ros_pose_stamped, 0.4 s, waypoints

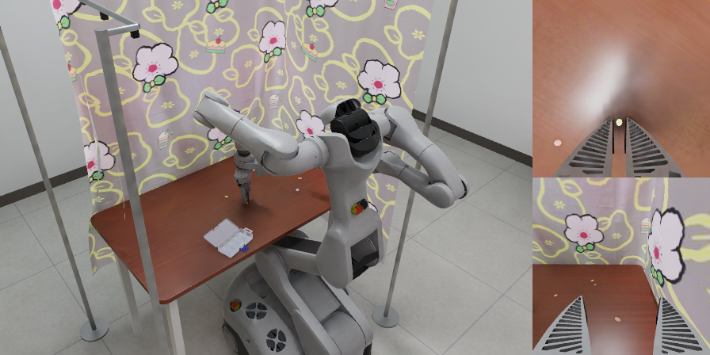R 347 -265 157, 92 -2 -39, -2 -100 0, 118. L 438 52 19, 0 0 -100, -56 83 0, 18. Camera -840 1021 1233, 63 -53 -56, -65 -76 0
right_pose: {position: {x: 0.3473, y: -0.2649, z: 0.1569}, orientation: {x: 0.834, y: -0.005, z: 0.552, w: 0.006}}
right_gripper: {position: 0.1184}
left_pose: {position: {x: 0.4384, y: 0.0522, z: 0.0193}, orientation: {x: 0.292, y: -0.956, z: 0.001, w: 0.000}}
left_gripper: {position: 0.0183}

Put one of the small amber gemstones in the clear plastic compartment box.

left_pose: {position: {x: 0.4374, y: 0.0508, z: 0.0147}, orientation: {x: 0.292, y: -0.956, z: 0.001, w: 0.001}}
left_gripper: {position: 0.0198}
